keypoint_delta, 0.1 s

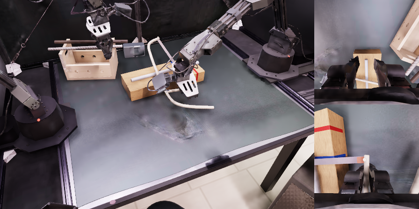R 98 573 680, 3 95 32, 31 30 -90, 1. L -174 405 690, 13 99 5, -39 0 92, 29. Camera 596, -1 68 73, 100 1 0

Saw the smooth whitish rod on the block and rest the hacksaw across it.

R494499498516498505513495513 L500498501500500504503500496
